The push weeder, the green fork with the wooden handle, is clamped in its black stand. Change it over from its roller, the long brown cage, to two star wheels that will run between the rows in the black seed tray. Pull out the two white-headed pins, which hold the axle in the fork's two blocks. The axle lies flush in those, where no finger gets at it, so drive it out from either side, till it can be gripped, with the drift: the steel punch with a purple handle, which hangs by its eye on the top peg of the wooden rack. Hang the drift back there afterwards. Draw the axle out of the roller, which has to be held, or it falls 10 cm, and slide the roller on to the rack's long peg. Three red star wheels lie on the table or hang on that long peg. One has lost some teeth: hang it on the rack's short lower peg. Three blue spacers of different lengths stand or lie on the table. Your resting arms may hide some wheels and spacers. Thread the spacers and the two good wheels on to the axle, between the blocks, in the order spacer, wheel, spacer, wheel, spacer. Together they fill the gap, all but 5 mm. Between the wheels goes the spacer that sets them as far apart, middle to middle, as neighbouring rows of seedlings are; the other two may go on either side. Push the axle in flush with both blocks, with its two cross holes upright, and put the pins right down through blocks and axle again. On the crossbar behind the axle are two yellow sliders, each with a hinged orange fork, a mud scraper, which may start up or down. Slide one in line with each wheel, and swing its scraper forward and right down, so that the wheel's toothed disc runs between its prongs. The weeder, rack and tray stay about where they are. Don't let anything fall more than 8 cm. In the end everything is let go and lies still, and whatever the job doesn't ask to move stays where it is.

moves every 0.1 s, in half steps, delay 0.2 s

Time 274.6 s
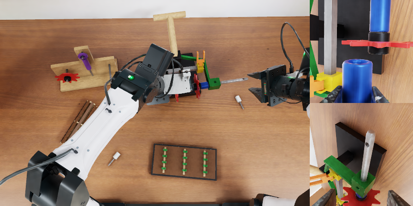C568 R570675339455574551517562424041 L504676338526585545514543411022

R520518526491514498500 L500522500
R519512524493512496500 L500520500
R513512525495510496500 L501518498
R510512525498508496500 L500516500
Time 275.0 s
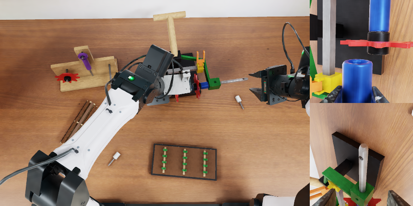C568 R572677340458576550513559420041 L504677338526585545514543411022

R509512521498506496500 L501516498
R507514514495504496500 L501514498
R508514512495504496500 L501516498
R508512512495504496500 L500514500
